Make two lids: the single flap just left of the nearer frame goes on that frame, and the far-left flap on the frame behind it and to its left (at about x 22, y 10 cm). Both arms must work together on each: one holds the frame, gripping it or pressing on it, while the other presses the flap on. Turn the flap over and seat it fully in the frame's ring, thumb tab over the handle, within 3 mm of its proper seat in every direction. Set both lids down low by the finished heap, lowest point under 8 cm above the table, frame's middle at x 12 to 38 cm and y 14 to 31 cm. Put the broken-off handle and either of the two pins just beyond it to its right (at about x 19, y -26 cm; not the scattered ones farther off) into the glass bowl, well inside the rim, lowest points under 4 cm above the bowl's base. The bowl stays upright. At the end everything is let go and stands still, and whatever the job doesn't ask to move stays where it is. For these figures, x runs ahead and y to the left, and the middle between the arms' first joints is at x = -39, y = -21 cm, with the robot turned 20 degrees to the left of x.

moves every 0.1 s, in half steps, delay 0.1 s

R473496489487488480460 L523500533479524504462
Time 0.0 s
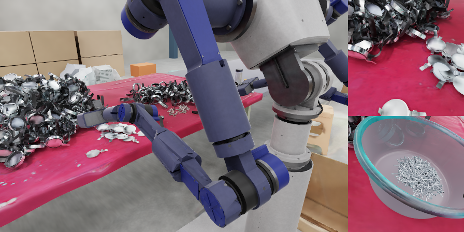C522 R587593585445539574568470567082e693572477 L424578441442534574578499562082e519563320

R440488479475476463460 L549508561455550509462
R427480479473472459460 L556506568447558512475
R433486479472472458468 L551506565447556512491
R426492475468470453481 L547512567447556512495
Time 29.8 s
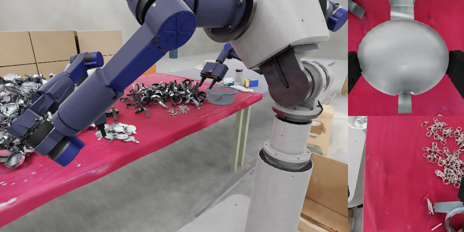C522 R540582565446570453435501576074e643563549 L428600454518597515557502418055e423554360

R421476396465500539500 L601476588534496456490
R420478398464500540500 L602474587534496456490
R417482398467500536500 L604474588535496454490
R417486395470498530500 L604474588534496453490
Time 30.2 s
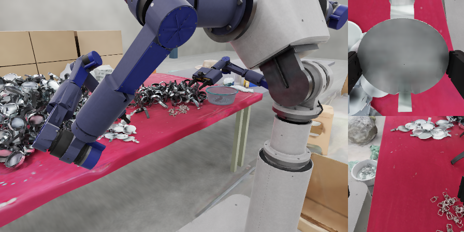C522 R523577543430538439434500575074e635573531 L449594473547579540560504420055e433563364

R414490398472498529500 L602474587533496454490
R410492400475500529500 L603472589534496456490
R419494412480500523500 L603472589535494454490
R429496422482498517500 L602472587534494453490
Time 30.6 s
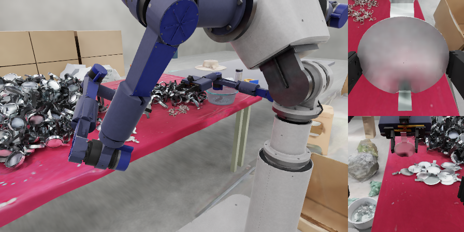C522 R505575522426511434434499575074e624577514 L470588492567547558564504423055e449573370

R441498442491500508500 L602474587533496454490
R450496456 L601472588533496454490
R474498478 L559486548517498475490
R492498494 L520494513503500492490
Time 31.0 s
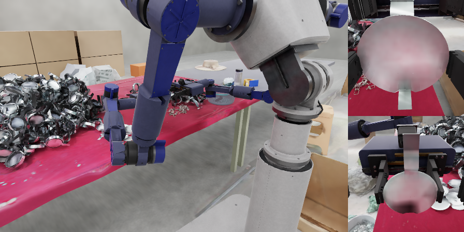C522 R494575511425503434434500575074e616577506 L490582509574510567567501426055e467580380

hold
hold
R494490498502498501460
R491480495502496501460
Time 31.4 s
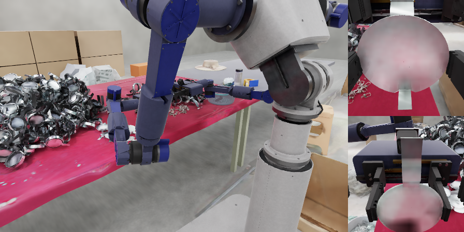C522 R493574510425503433433500575068e615576505 L491582510574508567567501426055e470580381

R492486497500496500460
R498496499500498500460
R500500500500500500469
R500500500500500500485
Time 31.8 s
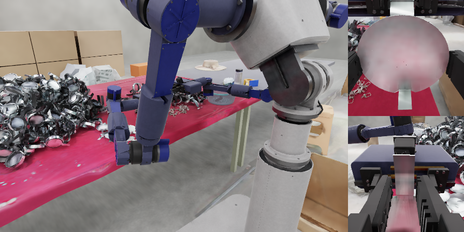C522 R492572510427503432432499574013e614576507 L491582510574508567567501426055e470580381

R500500500500500500490
R500500500500500500490
R500500500500500500490 L500500500500500500514
L500500500500500500512
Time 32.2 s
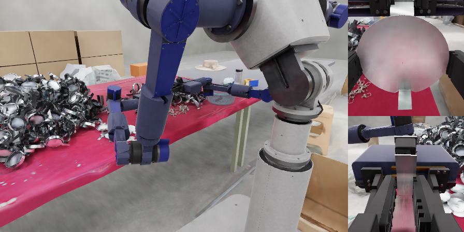C522 R492572510427503432432500573011e614576507 L491582510574508567567501426057e469580380

L462498478493496502506
L423496456488490506500
R528500526 L436502478471476511500
R555498553 L467508507456464514500
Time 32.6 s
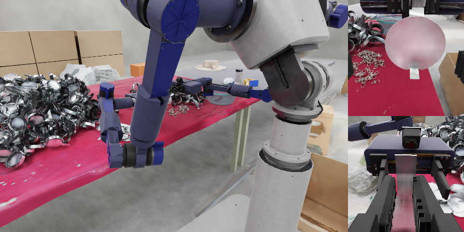C522 R493572511427503432432500573011e615576507 L481581506569516570572496430067e466580376

R564502562 L478506521455464519500
R560506554 L479502524457466517500
R550514546517496488490 L475500529455462519500
R542518540532488474490 L468504531450460522500
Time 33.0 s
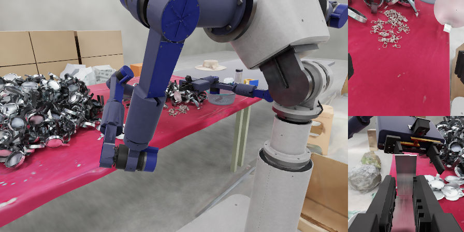C522 R505574522427506432431500573011e621576514 L476583509545549575589483457067e462578377

R541518539538486471490 L469506534444456523500
R542522540539486469490 L467504536442454523500
R544524541539484469490 L469502537443456522500
R543524543538486471490 L472502536443456522500
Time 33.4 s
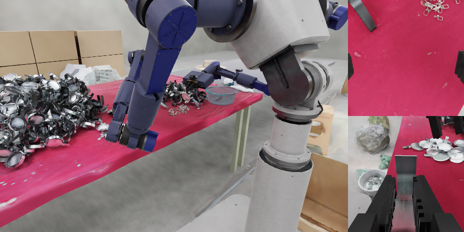C522 R514578531439539431424497565011e625572530 L469586515513582555599487496067e461572399

R543522543539486469490 L474510550474452520500
R543522543539484469490 L471516564506450522500
R543522543538484471490 L473540570530450523500
R544522544538486471490 L474548579548450527500
